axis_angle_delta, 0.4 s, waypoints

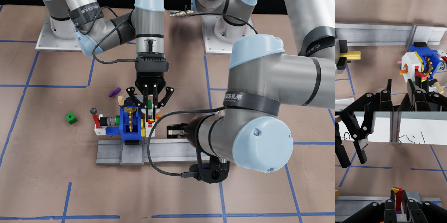R 554 7 201, 77 2 -64, 4 -100 2, 16. L 607 87 239, -48 -27 -84, 16 -96 22, 28. Camera 869 17 792, -49 6 -87, 2 100 5

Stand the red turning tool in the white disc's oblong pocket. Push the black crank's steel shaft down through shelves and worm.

right position: -0.4 0.0 -0.8; rotation: -0.56 0.55 0.62 0.6; gripper: 0.0
left position: 0.0 0.0 0.0; rotation: -0.04 -0.75 -0.66 0.1; gripper: 2.8
